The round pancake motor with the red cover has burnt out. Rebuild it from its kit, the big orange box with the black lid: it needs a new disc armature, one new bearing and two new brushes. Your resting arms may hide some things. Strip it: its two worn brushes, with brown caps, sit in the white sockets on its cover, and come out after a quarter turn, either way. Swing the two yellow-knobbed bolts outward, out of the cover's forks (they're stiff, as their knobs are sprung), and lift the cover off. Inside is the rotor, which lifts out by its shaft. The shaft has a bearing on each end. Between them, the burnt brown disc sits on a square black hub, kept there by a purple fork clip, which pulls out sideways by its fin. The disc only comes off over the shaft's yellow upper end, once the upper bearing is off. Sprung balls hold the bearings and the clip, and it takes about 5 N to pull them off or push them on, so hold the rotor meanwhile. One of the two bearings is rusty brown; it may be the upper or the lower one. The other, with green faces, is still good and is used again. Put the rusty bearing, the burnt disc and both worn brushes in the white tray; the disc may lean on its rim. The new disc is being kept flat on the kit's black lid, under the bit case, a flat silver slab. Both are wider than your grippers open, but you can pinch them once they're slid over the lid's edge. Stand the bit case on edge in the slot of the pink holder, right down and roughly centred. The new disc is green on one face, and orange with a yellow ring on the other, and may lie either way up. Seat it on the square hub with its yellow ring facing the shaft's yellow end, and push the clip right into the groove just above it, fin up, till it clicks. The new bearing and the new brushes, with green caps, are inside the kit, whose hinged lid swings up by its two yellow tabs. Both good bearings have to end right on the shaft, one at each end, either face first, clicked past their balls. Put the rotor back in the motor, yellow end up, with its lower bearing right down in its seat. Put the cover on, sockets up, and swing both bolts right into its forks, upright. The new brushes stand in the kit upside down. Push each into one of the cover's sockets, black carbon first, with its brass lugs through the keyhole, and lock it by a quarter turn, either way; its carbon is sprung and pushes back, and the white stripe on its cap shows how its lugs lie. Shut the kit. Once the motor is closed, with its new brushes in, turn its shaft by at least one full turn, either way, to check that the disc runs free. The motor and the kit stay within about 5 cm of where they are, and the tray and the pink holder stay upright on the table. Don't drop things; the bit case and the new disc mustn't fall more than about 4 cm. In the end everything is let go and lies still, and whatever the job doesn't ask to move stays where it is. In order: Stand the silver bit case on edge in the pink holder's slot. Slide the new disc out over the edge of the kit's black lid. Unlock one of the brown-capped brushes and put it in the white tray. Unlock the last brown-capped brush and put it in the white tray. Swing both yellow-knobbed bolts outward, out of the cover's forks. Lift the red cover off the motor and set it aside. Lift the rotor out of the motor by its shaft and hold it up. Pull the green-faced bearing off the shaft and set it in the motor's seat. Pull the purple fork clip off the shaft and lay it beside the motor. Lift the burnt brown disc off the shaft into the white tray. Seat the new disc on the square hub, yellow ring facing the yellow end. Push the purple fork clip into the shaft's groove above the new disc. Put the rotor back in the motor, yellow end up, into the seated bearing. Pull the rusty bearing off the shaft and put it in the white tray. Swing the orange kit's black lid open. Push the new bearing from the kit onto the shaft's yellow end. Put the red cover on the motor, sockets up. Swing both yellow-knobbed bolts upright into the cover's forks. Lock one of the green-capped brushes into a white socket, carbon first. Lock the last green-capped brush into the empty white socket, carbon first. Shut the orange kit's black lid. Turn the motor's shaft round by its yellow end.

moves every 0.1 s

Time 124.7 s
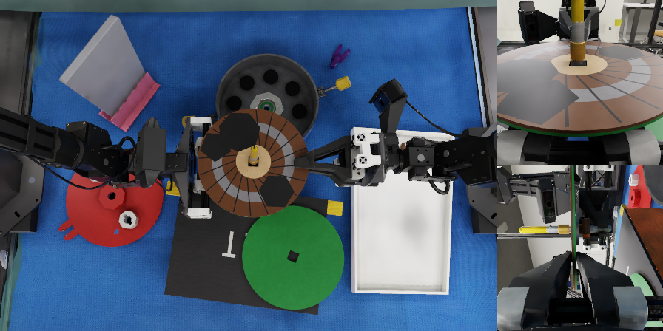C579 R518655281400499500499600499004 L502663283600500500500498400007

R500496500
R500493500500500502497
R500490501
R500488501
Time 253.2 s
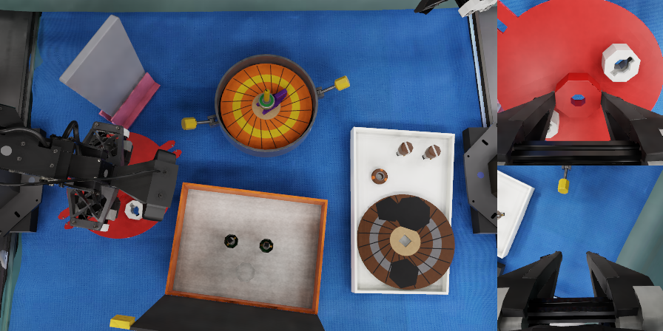C579 R559638338473596489460499592025 L448673279498600507482507402044

L554468516504505499490
L550477515502505499490
L548481514501504499490
L535485510501502498490
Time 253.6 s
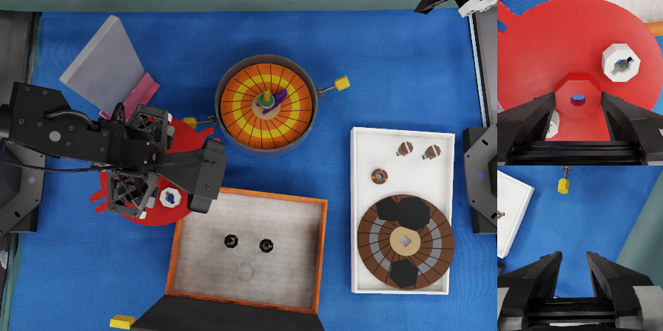C579 R559638338473596489460499592025 L463667283497599510477509403044

L535487512500503498490
L540487515500505498490
L545487517499505497490
L534488514499503497490
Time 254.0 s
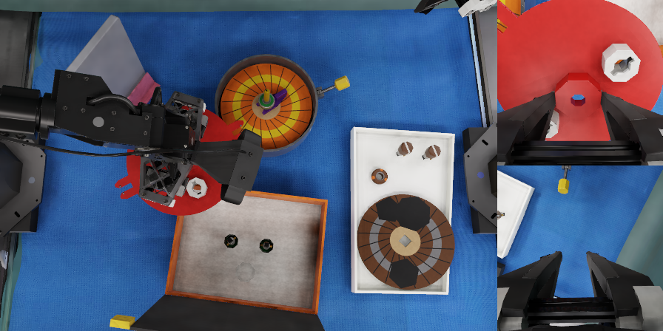C579 R559638338473596489460499592025 L474666287496599509471508405044

L533486516499503497490
L536483519498505497490
L540481524498505497490
L531484520499503497490
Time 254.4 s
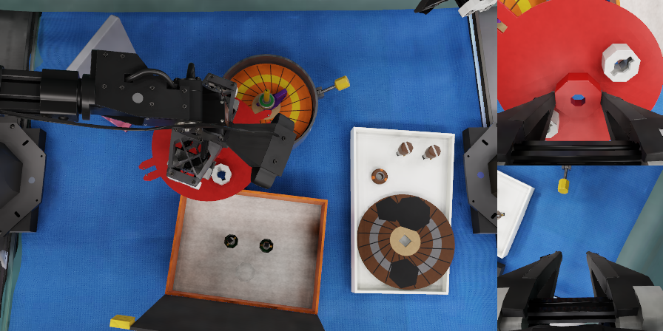C579 R559638338473596489460499592025 L484664293496600507465506407044

L529482521499503497490
L532479524498505497490
L535477529497506497490
L527480525498503496490
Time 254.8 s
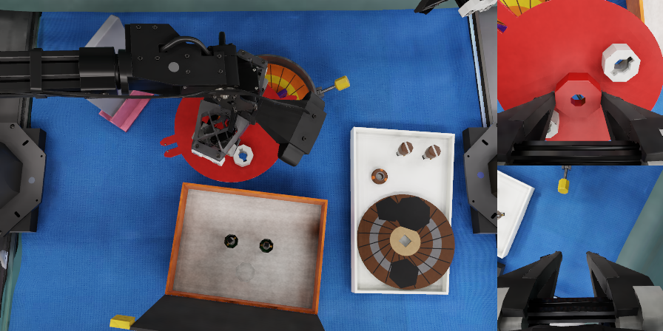C579 R559638338473596489460499592025 L492661300495600505459503409044

L525483526498503496490
L528484526498504495490
L528485527498504496490
L524483526499503496490
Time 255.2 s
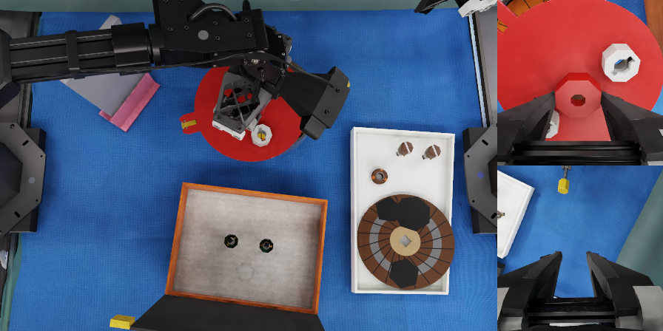C579 R559638338473596489460499592025 L500660308495600502454500411044

L516484518500502496490
L513489513500502495490
L512493512500502495490
L512494512500501495490
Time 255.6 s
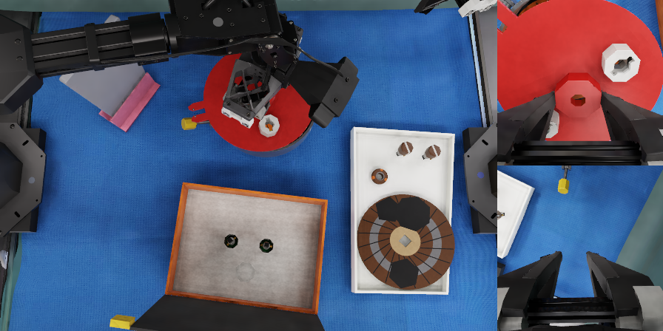C579 R559638338473596489460499592025 L503662311495600501451499413044

L511493512500500495490
L509491511500500495490
L507493508500500496490
L505496506500500497490
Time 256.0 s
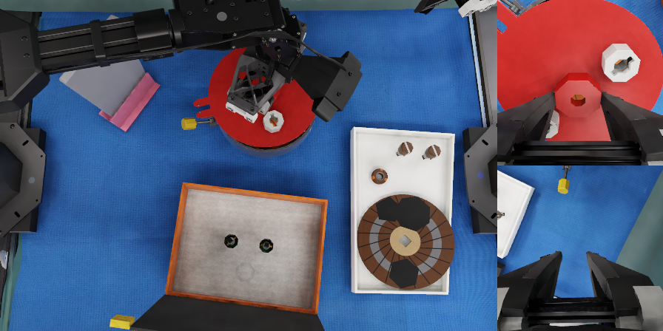C579 R559638338473596489460499592025 L504662313497600501451499413044

L504499505500500497490
L503501505
L502501505
L501499504
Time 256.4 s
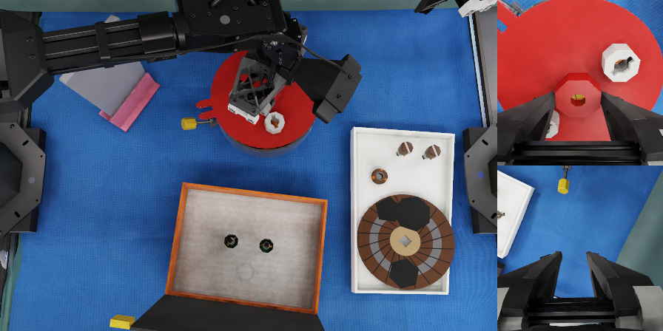C579 R559638338473596489460499592025 L505665313497600500450499413044

L502491505
L502492504
L501491504
L501491503
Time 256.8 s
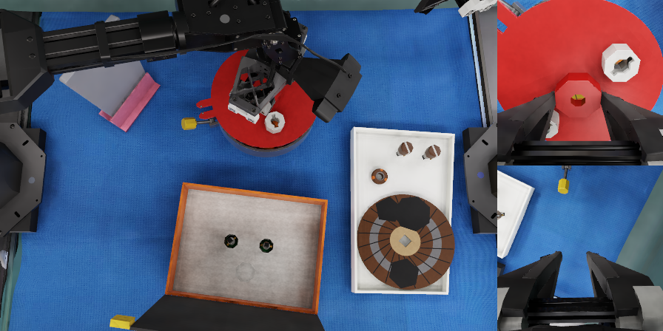C579 R559638338473596489460499592025 L505665314497600500450499413044

L502492504
L501492502
L502492502
L502493500
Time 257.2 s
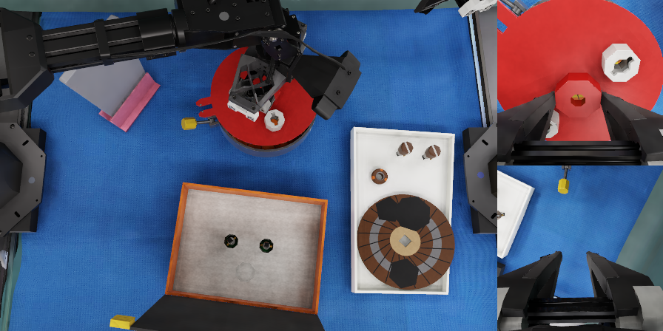C579 R559638338473596489460499592025 L505665314498600500451499413044

L501493500
L501494499
L502495499
L501498499
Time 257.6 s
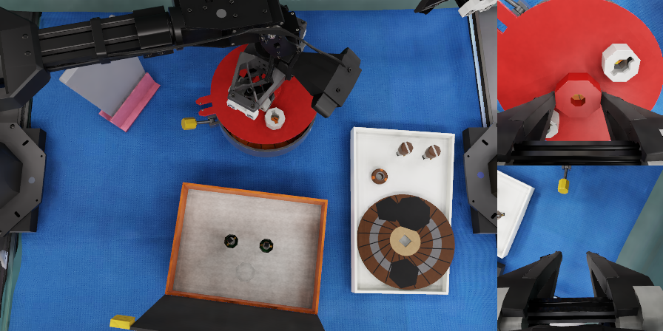C579 R559638338473596489460499592025 L505663314499600500451500413044

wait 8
L500501500
L499502500
L499505500
L498508499
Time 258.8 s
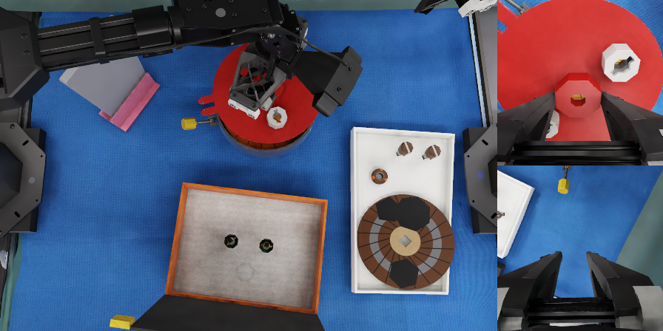C579 R559638338473596489460499592025 L506663315501600501451501413044

L497512499
L496512499
L495513498
L495515499
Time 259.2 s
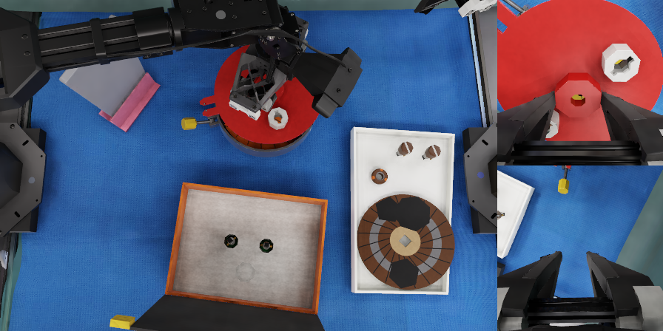C579 R559638338473596489460499592025 L506664315502600501451502413044

L495515499
L494516499499499503490
L494518499499499503490
L495517499499499503490
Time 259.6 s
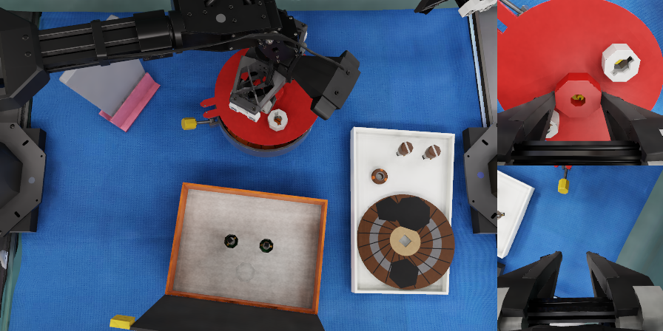C579 R559638338473596489460499592025 L506666315502600501451502413044

L495517498499499503490
L495519498499499503490
L495519499499500503490
L495517499499499503490
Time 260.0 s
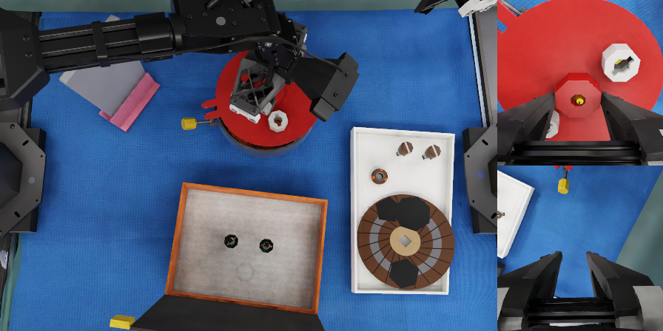C579 R559638338473596489460499592025 L506667315503600501451503413044

L494515498499499504490
L494514498499499504490
L494514499499499504490
L494514498499500504490
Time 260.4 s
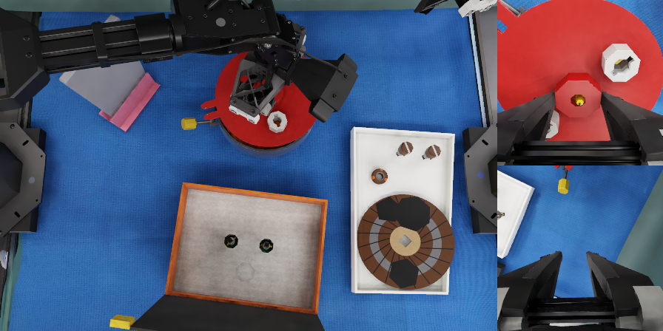C579 R559638338473596489460499592025 L506668315502600501451502413044

L495513499499499504490
L497509500
L498506499
L499503500
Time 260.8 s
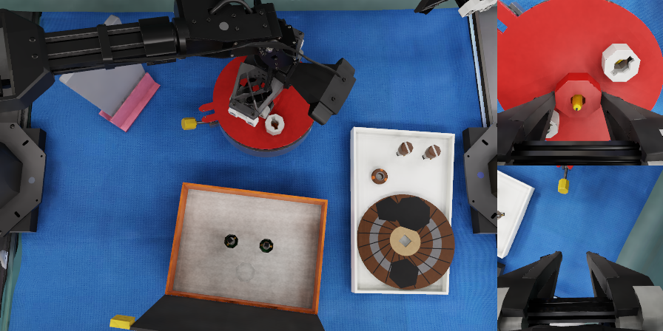C579 R559638338473596489460499592025 L505671314500600501451500413044

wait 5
L500501500
L500501499
L500505498
L500506500
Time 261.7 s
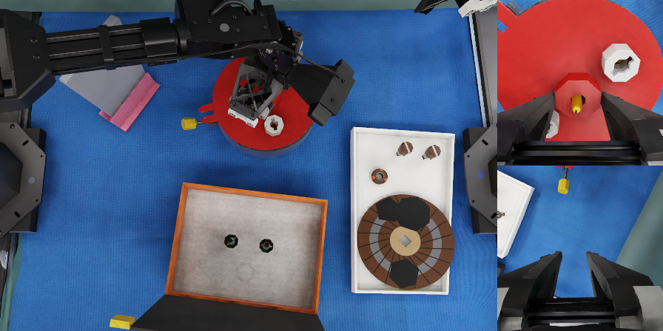C579 R559638338473596489460499592025 L505672314499600500451500413044

L500506499
L500506500
L500508500
L499510499
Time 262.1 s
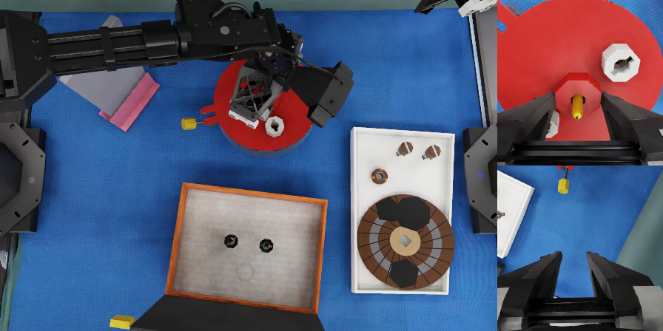C579 R559638338473596489460499592025 L505674314500600501451500413044

L499510500
L500506500
L499505499
L500500500
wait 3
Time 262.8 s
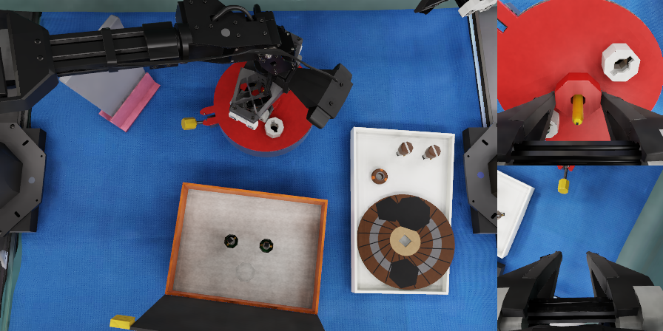C579 R559638338473596489460499592025 L505675314500600501451501413044

L500500499500500500517
L500500500500500500517
L500500500500500500515
hold
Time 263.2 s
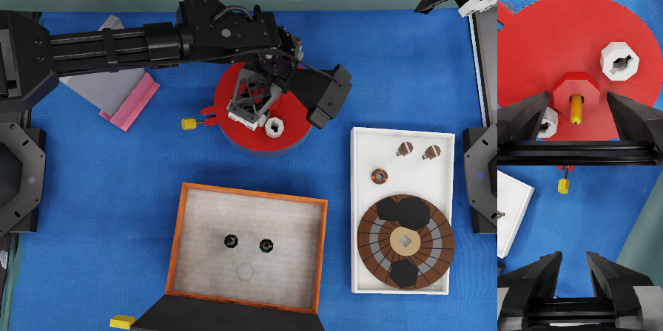C579 R559638338473596489460499592025 L505675314499600500451500413059

hold
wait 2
L502481501500500498500
L503465501501500497500
R492518493499503502508 L499458500501497496500
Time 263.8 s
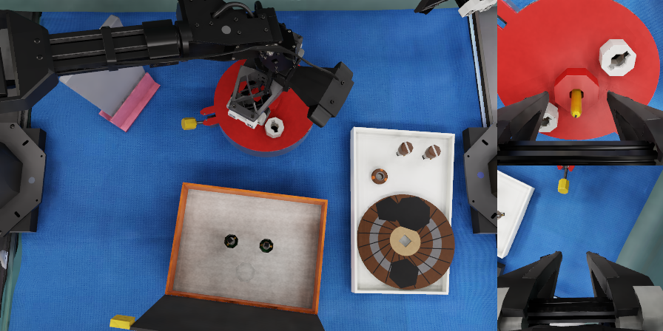C579 R558638338473596489461499592027 L504672314498600500452499412059

R485535485499506503508 L494457498501495495500
R480548479498507503511 L480468495500487492491
R478552476497507503508 L467479491500480490491
R481552477497508503500 L457490488500475487487
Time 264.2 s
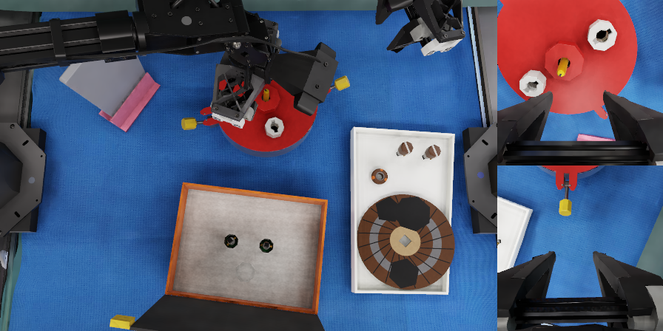C579 R551653332468594490468499595039 L497663312507600501469503405050

R482550478498508503500 L451496487499472486492
R485543483499506502500 L448499486499471484492
R487536488500503501500 L445502486499471484500
R493522494 L447504487499473484500
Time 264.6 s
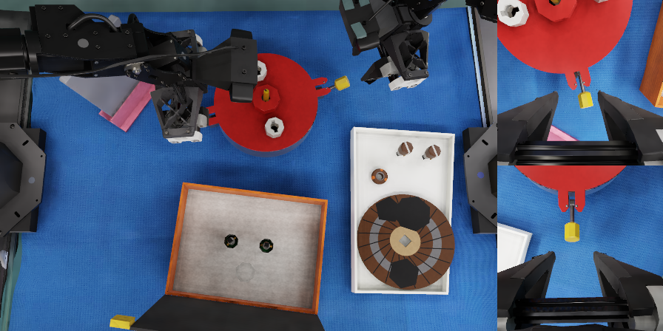C579 R546667327464593492474498596039 L479663307525597505507504400040

R498512497 L448507487498474485500
R500505498 L468519491499483490500
R501503498 L487529495500492494500
R502503498 L497525498
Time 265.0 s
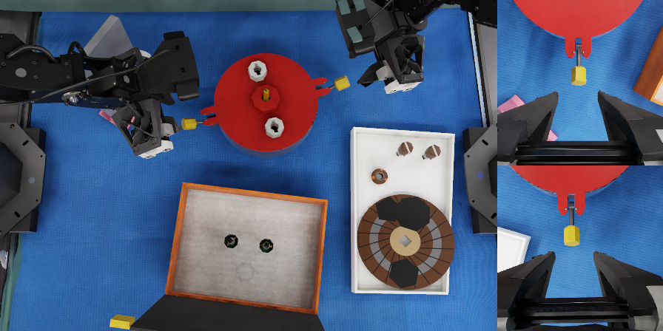C579 R545668326464593492474498597039 L470667304536593510527500404040

R502503498 L498515498
R502503498 L498509499
R501502499 L498508498
L497508498
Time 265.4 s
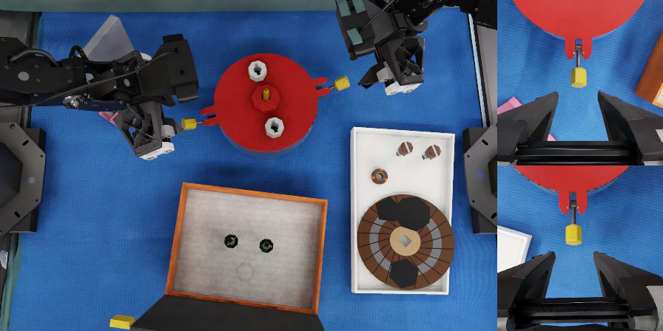C579 R546669326464593492474499597039 L470669304537592510527500404040

L497508498
L498506499
L499503500
L500502499
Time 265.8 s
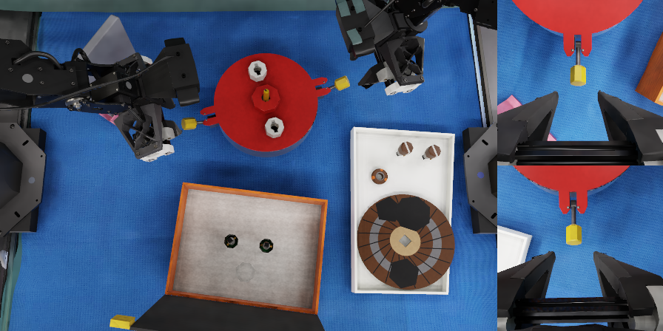C579 R546669326464593492474499597039 L470670304536593510527500404040

hold
hold
hold
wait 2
R497506499 L502506501
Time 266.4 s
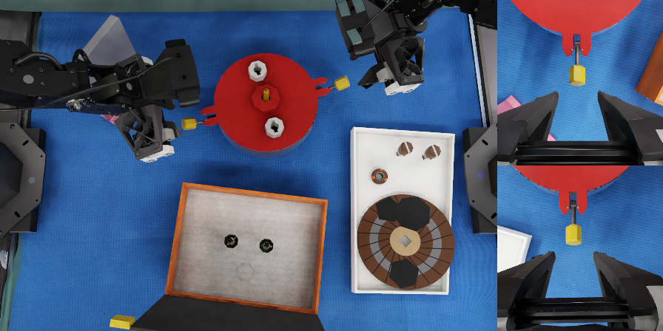C579 R546669326464593492474499597039 L470671304535593510527500404040

R495513498 L504513502499499501500
R496510499 L503510502
R495510499 L504509502
R495510498 L505508503
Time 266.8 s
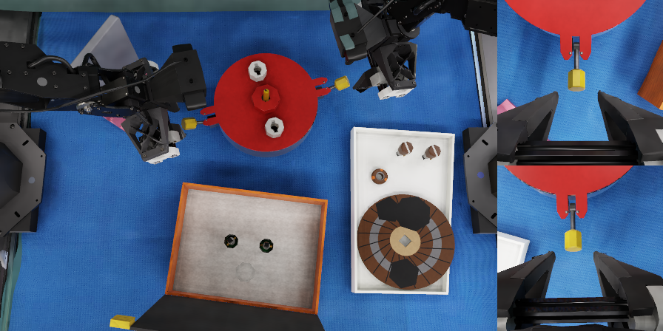C579 R544673326465593492475499597039 L471675304534593509527500404040

R495510498 L505509503
R497506499 L503506503
R498506499 L502505502
R498506499 L502505502
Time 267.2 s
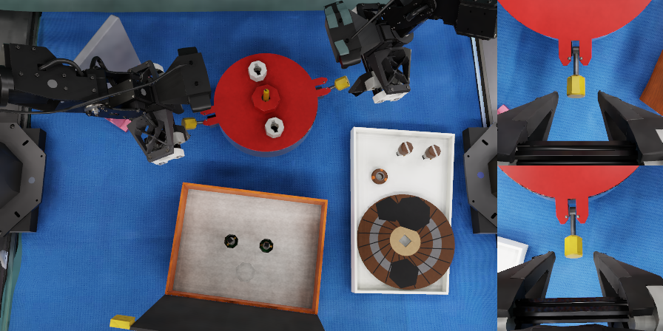C579 R543676325465593492476499597039 L472677304535593509527500404040

R497508499 L503506503
R497508498500499501500 L503507503
R497506499 L503506503
R498503499 L501503503
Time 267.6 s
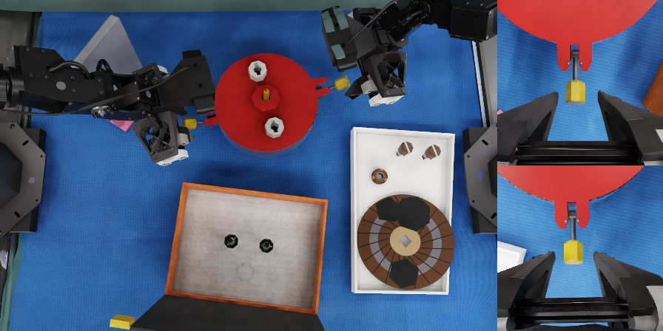C579 R542678325464593491476499597040 L473680304535593509527500404040

L500500502
L500500502
L500499502
L500499503
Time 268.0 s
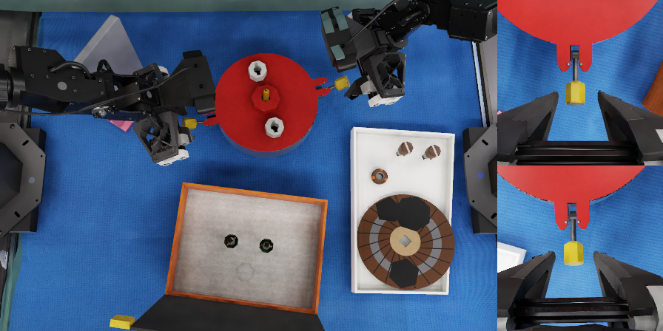C579 R542678325464593491475499597040 L473680304535593509527500404040

L499499502
L500498502
hold
hold
hold
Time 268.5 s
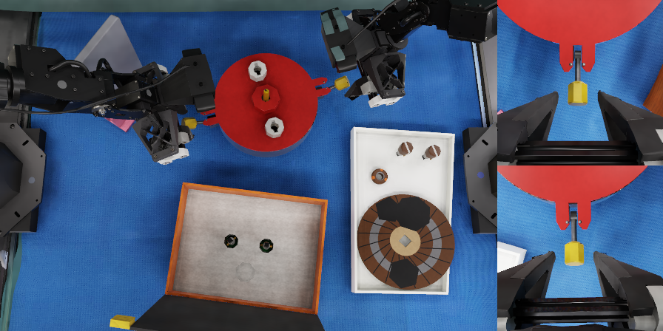C579 R542678325464593491475499597040 L473680305535593509528499404040

R500500501500500500471 L501499500500500500471
R500500501499500500471 L500500500500500500471
R500499501500500500483 L500500500500500500483
R500500501500500500492 L501499500500500500492
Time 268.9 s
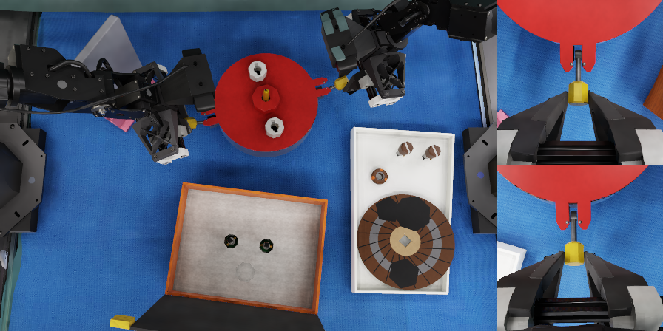C579 R542679325464593491474499597019 L473680305535593509527499404019

R500500500500500500492 L501499500500500499492
R500500501500500499492 L501499500500500500492
R498493502500500500490 L501493500500500499490
R498488503501500501490 L502488500500500498490
R496486502 L505485501
R493485501 L508484502501500497490
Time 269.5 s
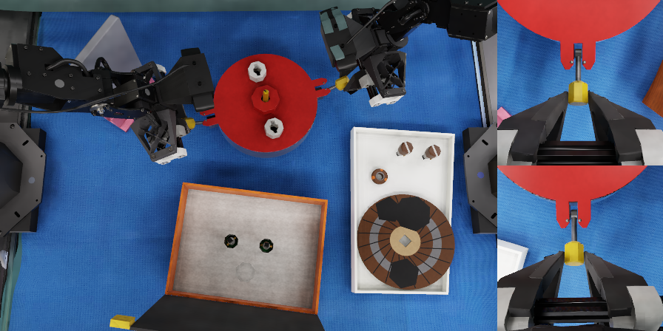C579 R542678325465593490474500597019 L472679305534594509527499404019

R492485502 L511484503501500497490
R491484502 L512484503
R489483501502500503490 L514484504501500497490
R488484501502500503490 L514486504
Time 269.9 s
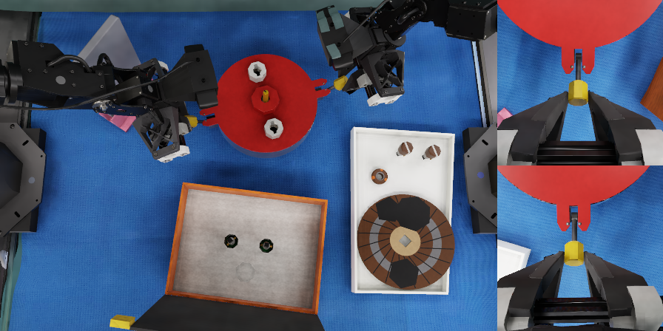C579 R541676324466594490474501597019 L474677305533594509527500404019

R487485499501500503490 L514488504
R487487499501500502490 L514489503
R489489500 L512490503
R491491500 L510492503
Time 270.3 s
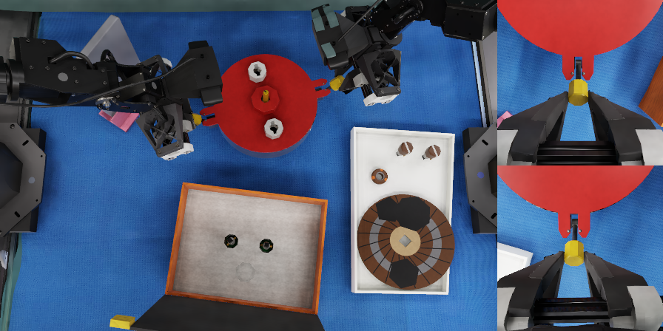C579 R539675324467594490474501597019 L475675306533594509527500404019

R493492501 L508493502
R493492500 L508494502
R493492500 L508493503
R493493501 L508494502
R494494501 L507495502
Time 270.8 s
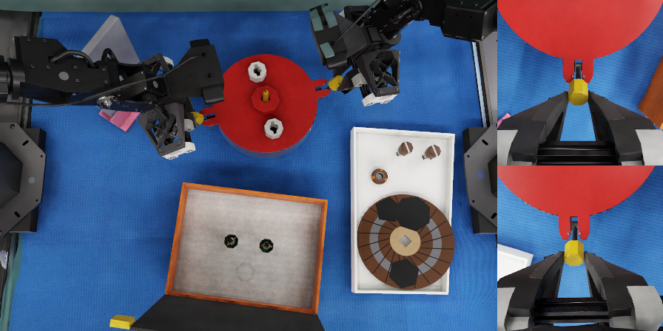C579 R539674323466594490474501597019 L476675306534593509527500404019

R495494501 L505496501
R497495501 L503498500
R498496501 L502499500
R499497502
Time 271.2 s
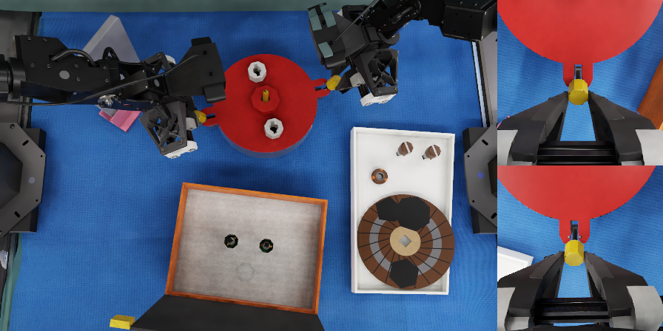C579 R538674323466593490474501597019 L477674306535593510527500404019

R500498501
R500498501
R500499501
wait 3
R498499499 L503498500
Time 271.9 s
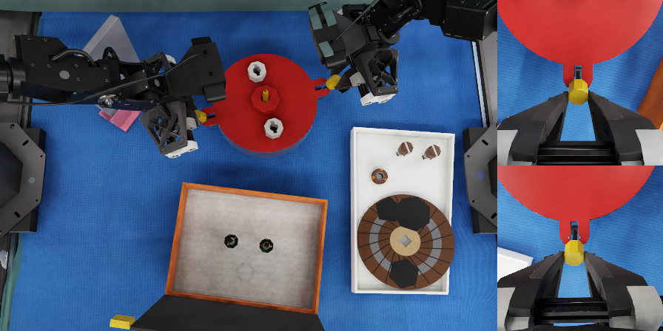C579 R538673323465593490474500597019 L477674306535593510527500404019

R495498499 L505496502
R492497498 L507496502
R491498498 L508496503
R491499497 L509496503
